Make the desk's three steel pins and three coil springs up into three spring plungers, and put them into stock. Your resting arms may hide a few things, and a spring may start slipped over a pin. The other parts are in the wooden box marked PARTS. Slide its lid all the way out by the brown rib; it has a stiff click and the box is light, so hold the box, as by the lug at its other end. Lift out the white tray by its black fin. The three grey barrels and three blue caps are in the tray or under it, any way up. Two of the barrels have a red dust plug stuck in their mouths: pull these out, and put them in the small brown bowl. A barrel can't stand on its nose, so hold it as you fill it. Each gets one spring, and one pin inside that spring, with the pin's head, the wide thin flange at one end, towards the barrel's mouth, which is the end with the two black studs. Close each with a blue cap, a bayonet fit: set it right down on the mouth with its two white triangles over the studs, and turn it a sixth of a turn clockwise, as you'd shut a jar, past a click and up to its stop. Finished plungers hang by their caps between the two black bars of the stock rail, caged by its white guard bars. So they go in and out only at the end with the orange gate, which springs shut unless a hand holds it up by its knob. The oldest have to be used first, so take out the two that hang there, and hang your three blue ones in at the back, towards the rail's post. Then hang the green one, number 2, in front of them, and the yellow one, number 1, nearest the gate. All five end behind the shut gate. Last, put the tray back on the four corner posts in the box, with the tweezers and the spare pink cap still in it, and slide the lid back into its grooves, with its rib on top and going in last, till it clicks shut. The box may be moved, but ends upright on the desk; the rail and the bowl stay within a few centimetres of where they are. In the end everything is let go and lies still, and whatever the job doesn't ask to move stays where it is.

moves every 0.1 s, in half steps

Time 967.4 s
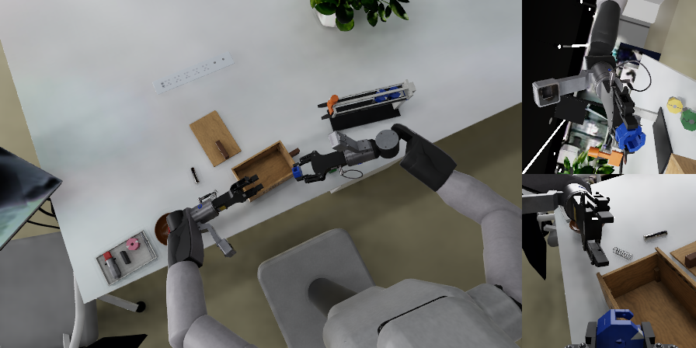C577 R527744307410537477485522596037e648711272 L498739300587492549521595479051e462697212

R517528501506498487490 L456500491499494506500
R504506500 L487500494
L502496501
L501496503
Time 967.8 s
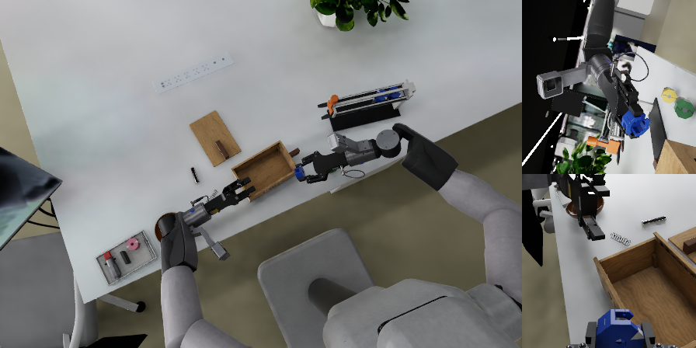C577 R528746307411540477485521597037e649710272 L494740299586494550519596479051e461696210

hold
hold
L501496503
L501496503
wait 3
R510518502501500492490 L478502490497498507483
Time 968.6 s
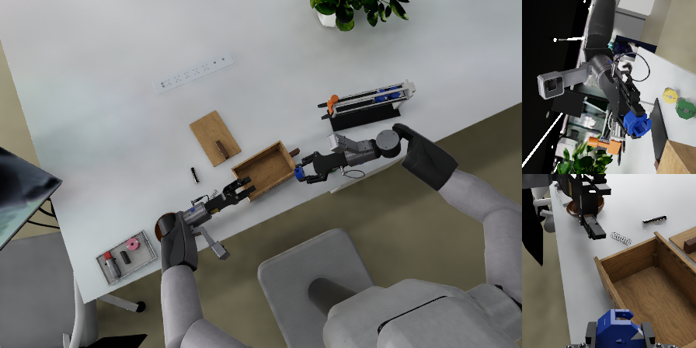C577 R529747307412542477485521597037e649710272 L494739299586494550519596479048e460696210

R521534503506500483490 L457504479494498517483
R529542504509498475490 L437506470493498525489
R529546504510498474490 L433504468495496526500
R524538506509498480490 L442502472495496522500
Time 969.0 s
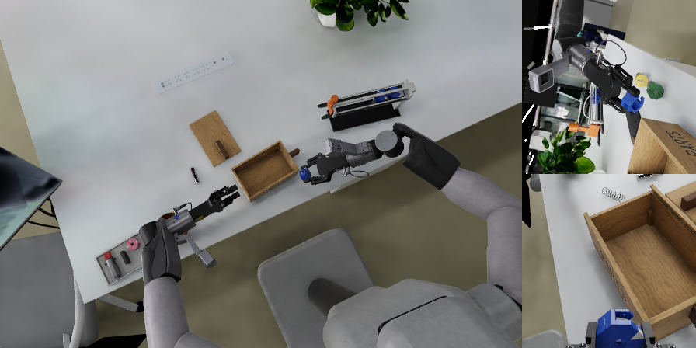C577 R534756308421557480488517598037e651708274 L482741293585511552503597474035e454689204

R523536503507498479490 L442502472494498524500
R524538504510498474490 L439502470493500525500
R521530503510498478490 L442502474494498524500
R514524502507496479490 L444506473494498524500
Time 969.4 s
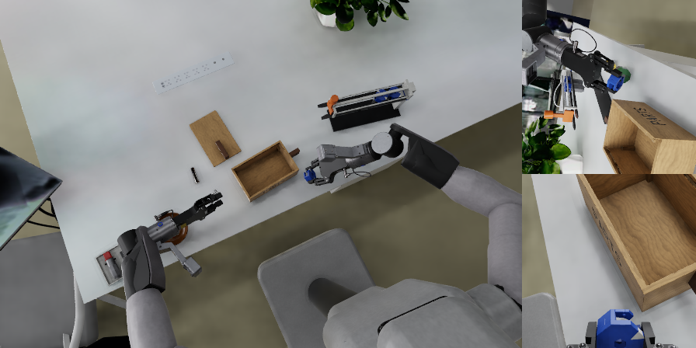C577 R539764309432572483489513599037e650706276 L470742288581527552487594470035e450682198

R516526503507496475490 L440504469495498526500
R510518502507498479490 L442502472496498524500
R507514499507496479490 L442502474494498524500
R507514499509496475490 L439506470493500525500e490462489
